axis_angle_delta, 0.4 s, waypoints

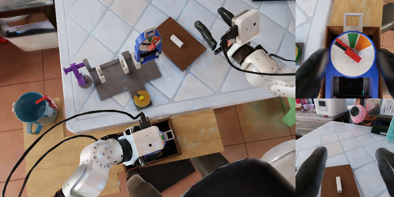R 326 -251 202, 99 0 -11, 0 -100 -1, 57. L 167 7 98, -17 -66 -73, -97 25 0, 57. Camera 141 43 680, 21 -13 -97, -54 -84 0

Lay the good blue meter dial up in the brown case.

right position: 0.0 0.0 0.0; rotation: -0.11 -0.82 -0.55 0.4; gripper: 5.8
left position: -0.3 -0.4 -4.4; rotation: 0.97 -0.24 -0.04 11.5; gripper: 1.6
